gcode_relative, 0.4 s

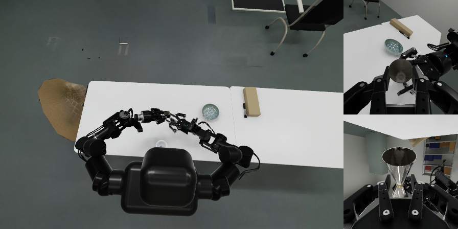R 388 -18 210, 50 85 -14, -86 51 0, 47. L 395 -5 248, 28 -89 -36, -78 -43 45, 40. Camera 42 -32 1212, 34 0 -94, 4 -100 2

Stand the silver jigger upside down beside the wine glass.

T1 G91 G1 X-1.0 Y-0.3 Z-6.2 A-5.8 B3.2 C-0.4 S48.4
T2 G91 G1 X-2.5 Y-4.1 Z1.8 A6.8 B-3.9 C-0.3 S0.0
